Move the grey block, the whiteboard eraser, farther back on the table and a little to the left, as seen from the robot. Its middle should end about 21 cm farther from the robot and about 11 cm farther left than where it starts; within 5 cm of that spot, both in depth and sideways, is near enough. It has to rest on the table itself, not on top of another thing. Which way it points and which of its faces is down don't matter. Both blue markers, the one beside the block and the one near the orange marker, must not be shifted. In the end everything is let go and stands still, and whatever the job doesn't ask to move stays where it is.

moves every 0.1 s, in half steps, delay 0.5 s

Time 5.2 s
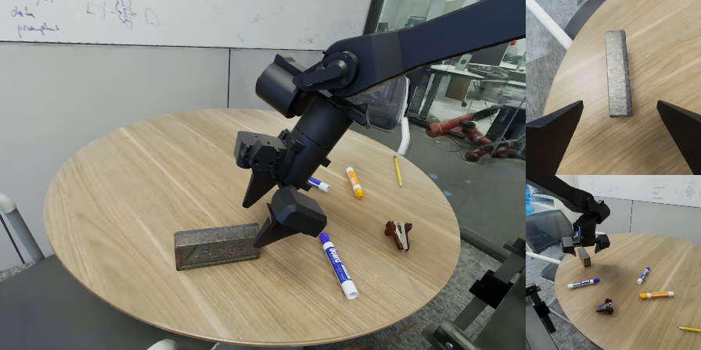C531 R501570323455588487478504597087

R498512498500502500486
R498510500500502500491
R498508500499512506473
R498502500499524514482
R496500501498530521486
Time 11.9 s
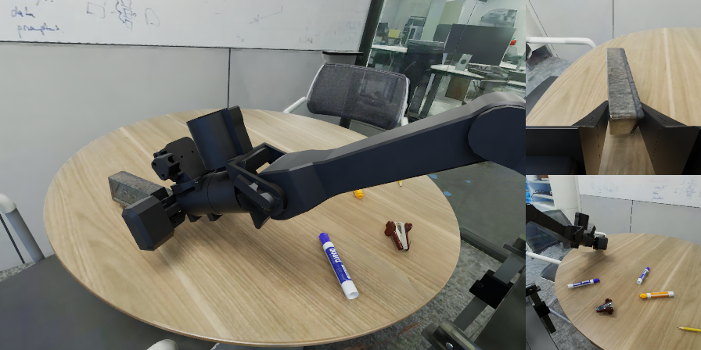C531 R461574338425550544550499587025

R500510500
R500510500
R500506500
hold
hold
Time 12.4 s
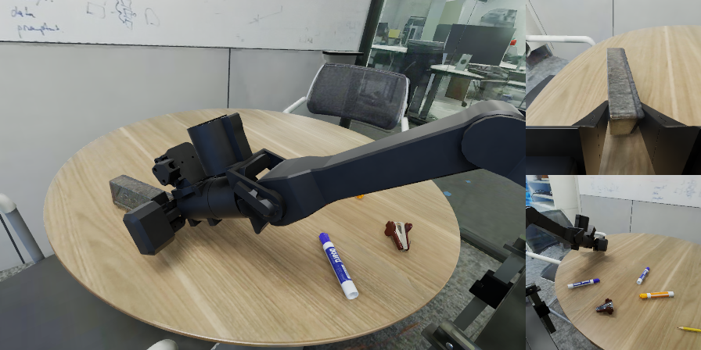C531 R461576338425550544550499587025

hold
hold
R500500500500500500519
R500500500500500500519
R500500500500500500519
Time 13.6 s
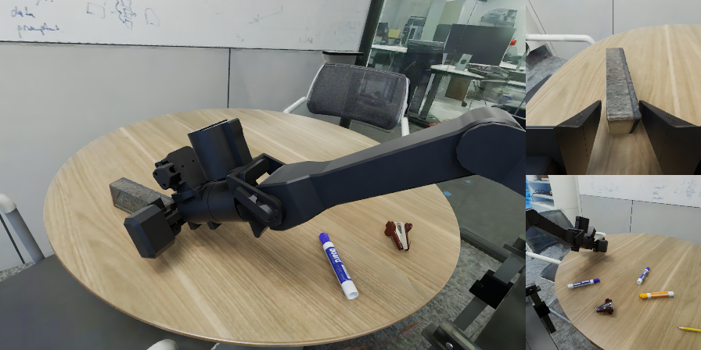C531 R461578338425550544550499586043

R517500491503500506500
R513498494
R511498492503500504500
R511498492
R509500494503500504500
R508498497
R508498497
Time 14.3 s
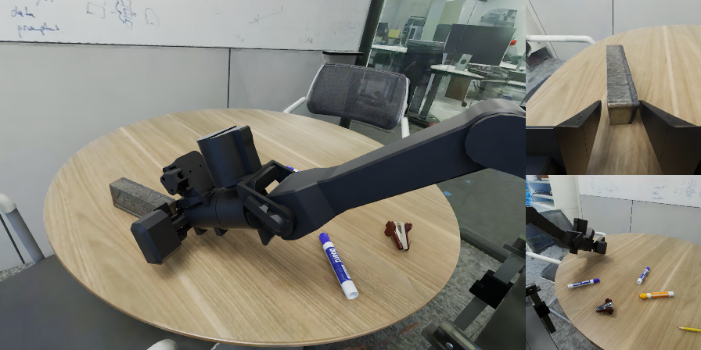C531 R464578337424548545550499586043

R508498497501500504500
R505498495
R507498495
R507498495502500502500
R507498495
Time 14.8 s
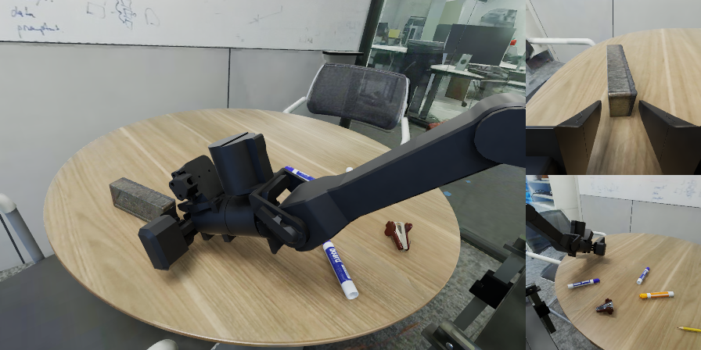C531 R466578335423545545550499586043

R505500495503500504500
R508498497
R508498497
R508500497502500502500
R503498495
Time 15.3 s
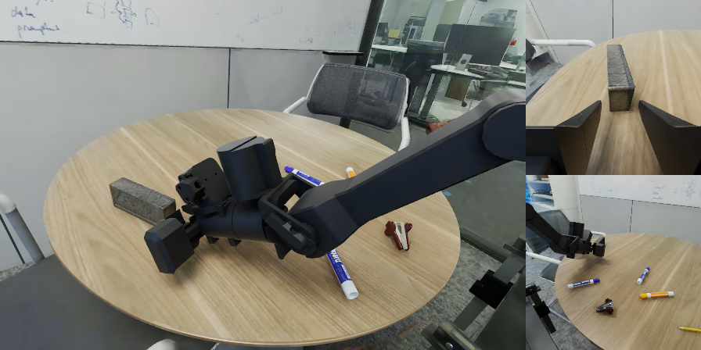C531 R468578334422543546551499586043

hold
hold
hold
hold
R500498500500500502460
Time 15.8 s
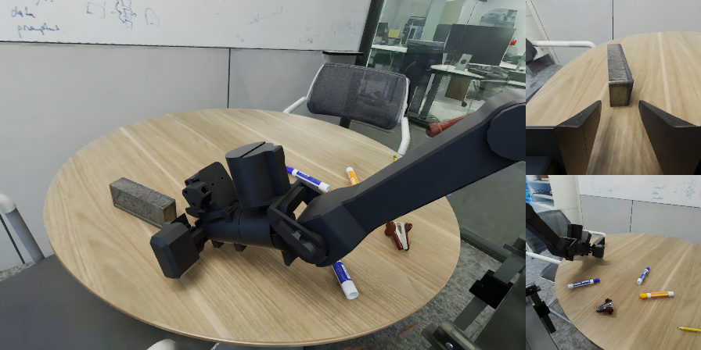C531 R470578333421541546551499586043

R500498502500500502460
R500500500500500500471
R500500500500500500493
hold
hold
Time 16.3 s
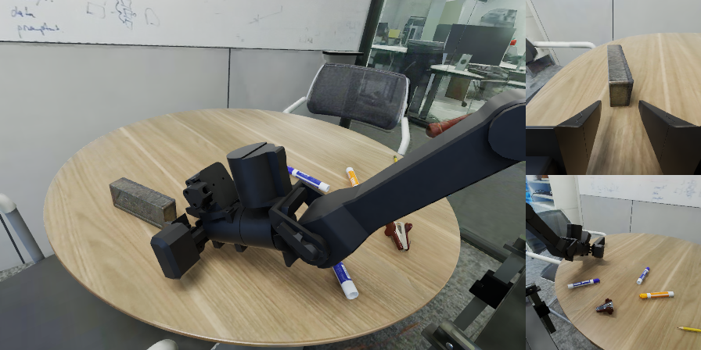C531 R470577333421540546551499586036

hold
R491502506
R483500509
R482498511
R483500509
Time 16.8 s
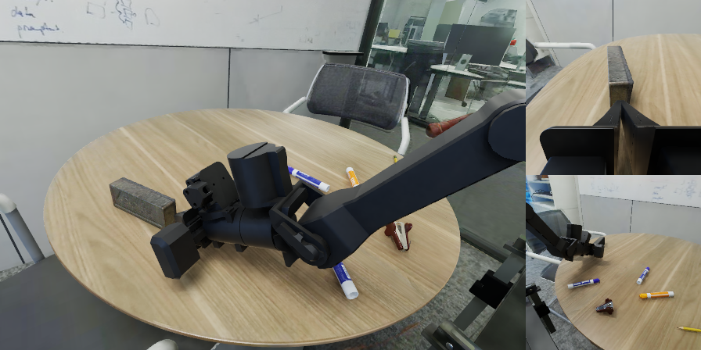C531 R470577333421540547551499586000

R483500509
R487502508
R489500506
R489500506
R489500506
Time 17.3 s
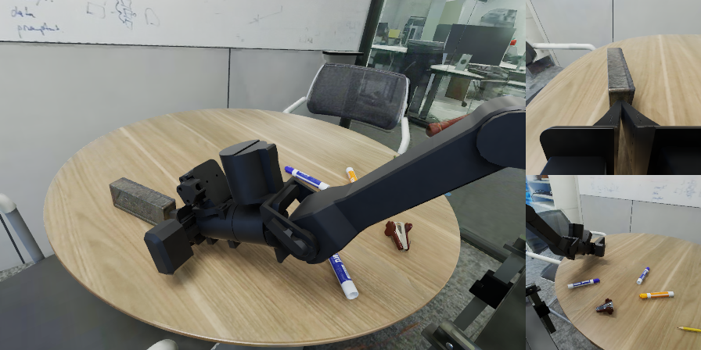C531 R467577335421540547551499586000

R491500506
R493502505
R493502505
R493500505
R491498504
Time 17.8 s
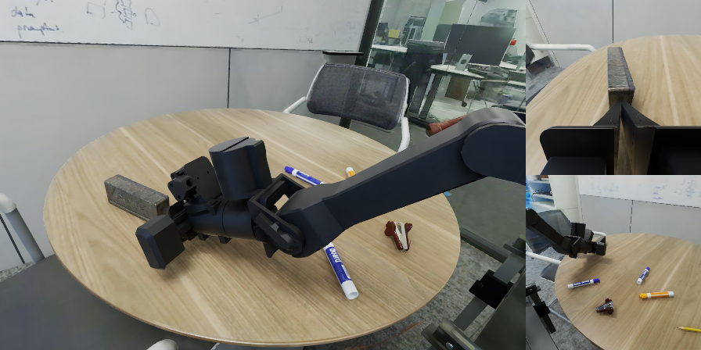C531 R464577337421540547551499586000

R491500504
R493500505
R492502503
R493500505
R493500505
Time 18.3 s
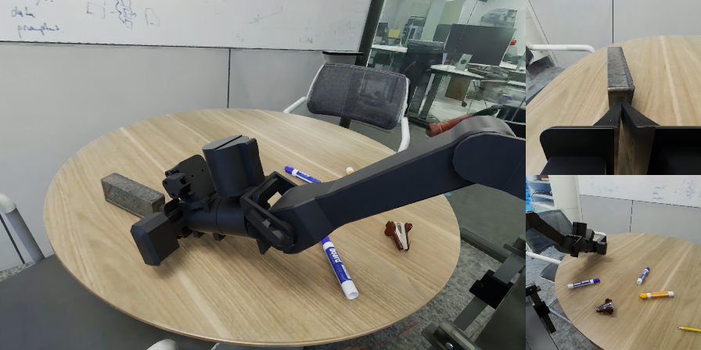C531 R462578338421540547551499586000

R493500505
R494498501
hold
hold
hold
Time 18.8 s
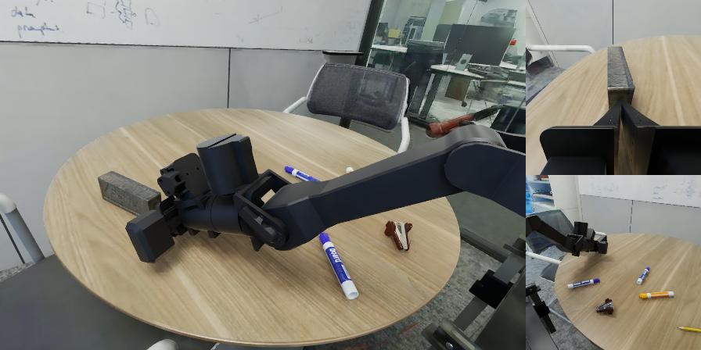C531 R460578339421540547551499586000

hold
R507498495500500500514
R517496491500500500509
R516486489500500500540
R513474492500500500540
R511470494500500500540
R511472494500500500540
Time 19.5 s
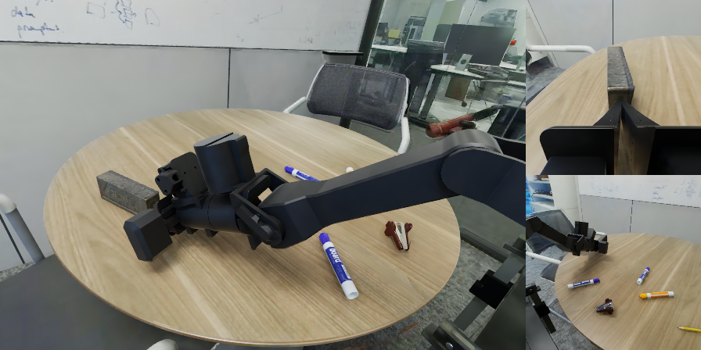C531 R460578339421540546551499586001

R509484494500500500525
R507480495498500498515
R509474494497500496500
R509470494497500494500
R508470497497500494500
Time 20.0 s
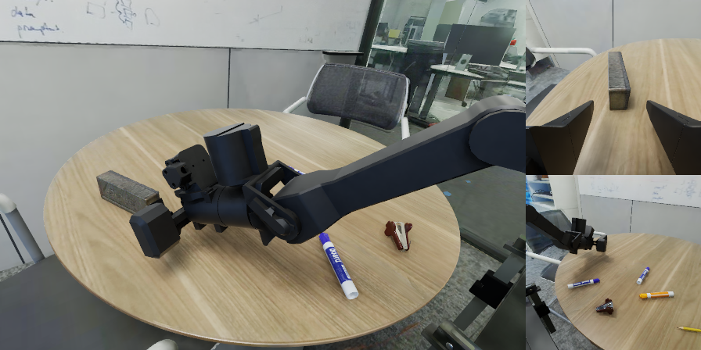C531 R463573337421540546551499586066

R508472497497500494500
R506484497
R504494499
hold
hold
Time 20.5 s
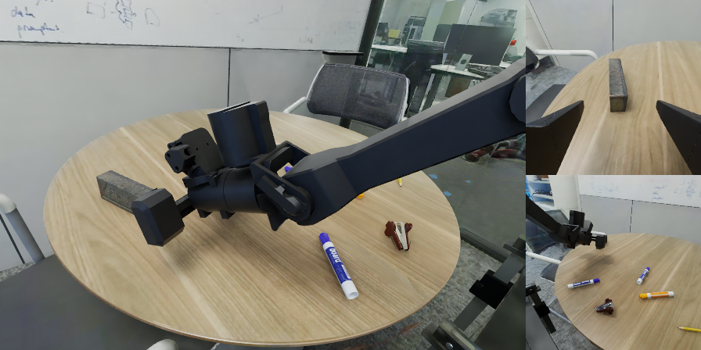C531 R465567336422543546551499586085

hold
hold
hold
hold
hold
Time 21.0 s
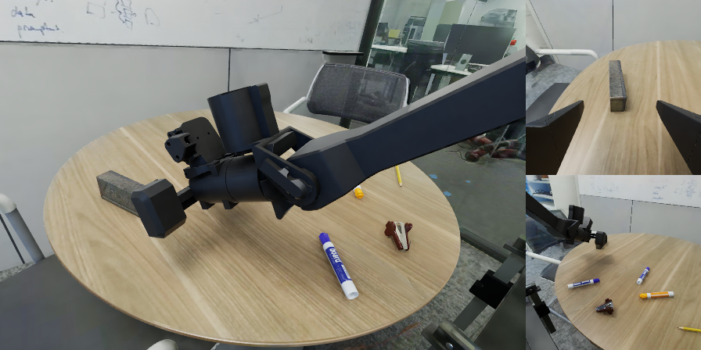C531 R466564335423545545551499586085

hold
hold
hold
hold
hold
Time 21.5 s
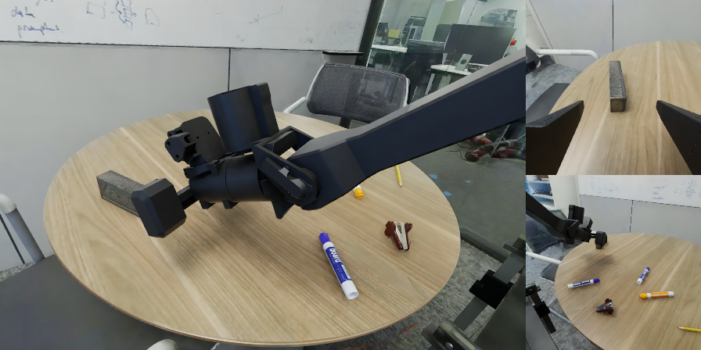C531 R466564335423545545551499586085

hold
hold
hold
hold
hold
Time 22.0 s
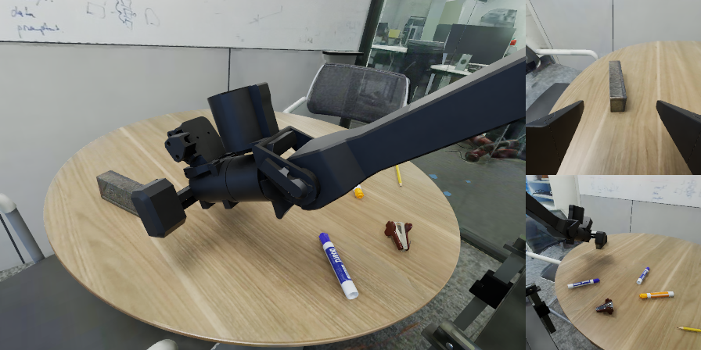C531 R466564335423545545551499586085

done
